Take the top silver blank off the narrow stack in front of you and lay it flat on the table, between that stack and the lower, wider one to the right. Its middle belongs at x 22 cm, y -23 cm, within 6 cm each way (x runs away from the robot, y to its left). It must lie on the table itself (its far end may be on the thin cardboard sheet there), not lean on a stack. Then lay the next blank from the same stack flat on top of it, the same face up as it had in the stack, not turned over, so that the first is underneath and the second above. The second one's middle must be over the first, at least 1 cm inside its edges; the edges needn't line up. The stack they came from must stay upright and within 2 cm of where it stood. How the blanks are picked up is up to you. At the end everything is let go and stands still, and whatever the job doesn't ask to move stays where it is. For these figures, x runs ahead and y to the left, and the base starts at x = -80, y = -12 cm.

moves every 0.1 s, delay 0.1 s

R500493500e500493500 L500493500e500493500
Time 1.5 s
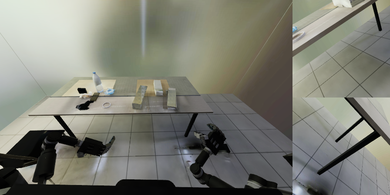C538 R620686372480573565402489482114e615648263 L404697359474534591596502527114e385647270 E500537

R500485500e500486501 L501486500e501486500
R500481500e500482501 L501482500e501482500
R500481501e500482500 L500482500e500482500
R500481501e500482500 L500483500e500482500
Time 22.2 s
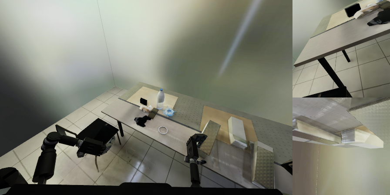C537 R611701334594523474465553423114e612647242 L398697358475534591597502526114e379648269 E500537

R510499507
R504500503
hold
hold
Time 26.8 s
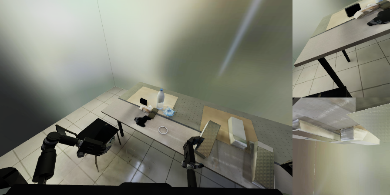C537 R604702329595520477470556423114e608647240 L398697358475534591597502526114e379648269 E500537

R515497510498506504500
R510498506498504503500
R505499503
hold
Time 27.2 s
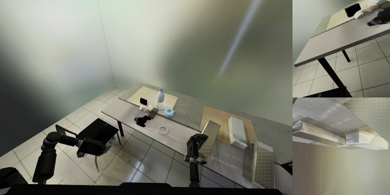C537 R610700332592524470462552424114e610647241 L398697358475534591597502526114e379648269 E500537

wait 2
R500500500
R500501500
R500502500
R499502500
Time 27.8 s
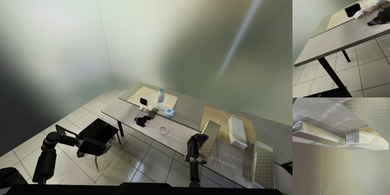C537 R610701332592524470462552424114e610647241 L398697358475534591597502526114e379648269 E500537

R499502500
hold
R500501500
R500502500
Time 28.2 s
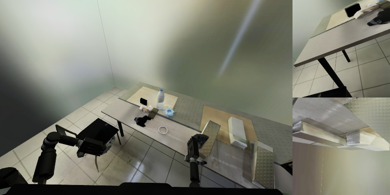C537 R611702332592524469461551423114e610647241 L398697358475534591597502526114e379648269 E500537

R500502500
R500500500
R500500500
hold
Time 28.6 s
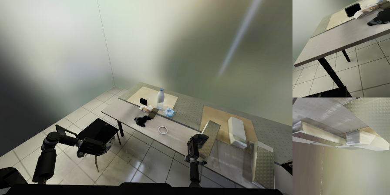C537 R611702332592523470462552424114e610647241 L398697358475534591597502526114e379648269 E500537

hold
R498500498
R496499496
R491499491
R488500487
R486500485
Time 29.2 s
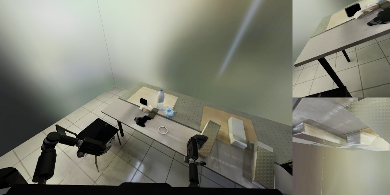C537 R608702330592524469461552424114e608647240 L398697358475534591597502526114e379648269 E500537

R486500485
R489499489501500499500
R492499492502499498500
R493499495503497496500
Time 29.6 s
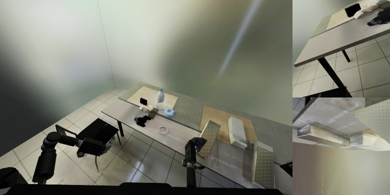C537 R603702325592523470462553424114e605647238 L398697358475534591597502526114e379648269 E500537

R493500497503496495500
R489502498503492494500
R484504498504489494500
R487503499503491495500
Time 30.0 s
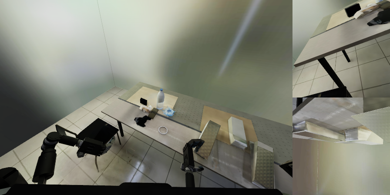C537 R600703323596518477470558424114e604647238 L398697358475534591597502526114e379648269 E500537

R491501500502494496500
R496501500501497498500
R499500500
hold
